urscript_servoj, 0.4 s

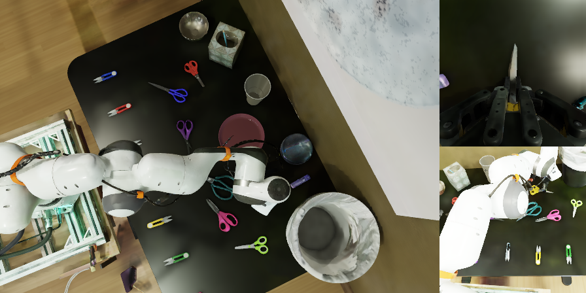R joints -13 76 -19 -50 22 123 70, 719 -298 13, 1 0 -100, -98 18 -1, 12. Camera 559 -240 1414, 4 12 -99, 93 -37 -1
servoj([-0.2199, 1.3327, -0.3384, -0.8713, 0.3841, 2.1548, 1.2160])
rq_move(221)

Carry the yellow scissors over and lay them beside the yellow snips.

servoj([-0.2123, 1.3119, -0.3426, -0.9019, 0.3871, 2.1521, 1.2015])
rq_move(255)
